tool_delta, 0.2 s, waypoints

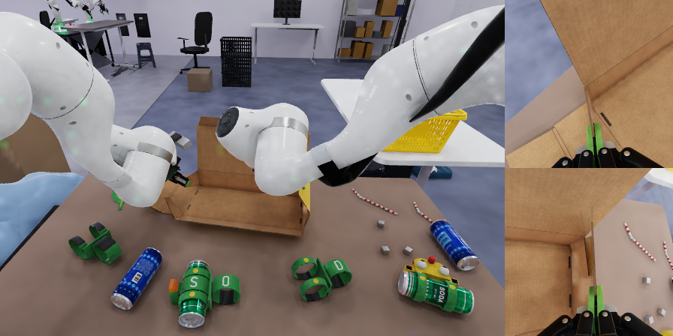R 145 473 654, 56 72 41, 82 -56 -14, 4. L -211 543 756, 37 75 54, 80 3 -60, 4. Camera 595, 1 54 84, 100 -1 0

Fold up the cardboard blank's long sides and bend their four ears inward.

R504485500496499499496 L498501501502503501496
